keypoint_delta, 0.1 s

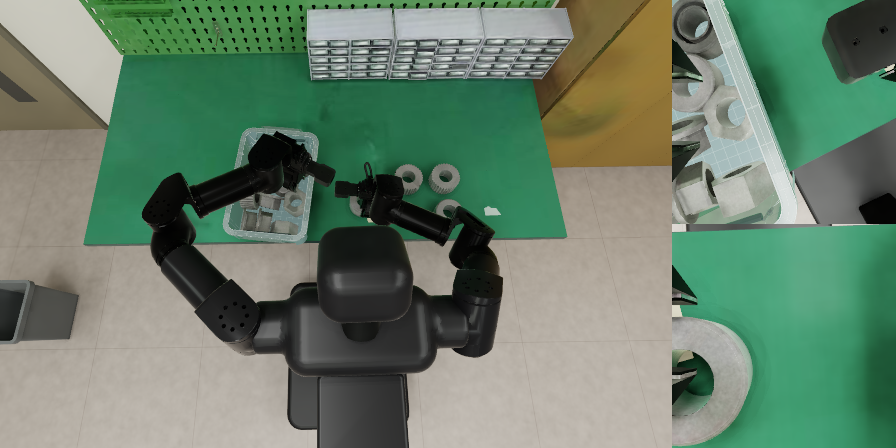R 96 1214 463, -15 99 2, 6 -1 100, 48. L -133 1035 484, 0 100 0, -46 0 -89, 46. Camera 1261, -1 95 32, 100 1 0

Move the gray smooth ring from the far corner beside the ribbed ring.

R498505500500499494500500503 L500500500503500504498500496
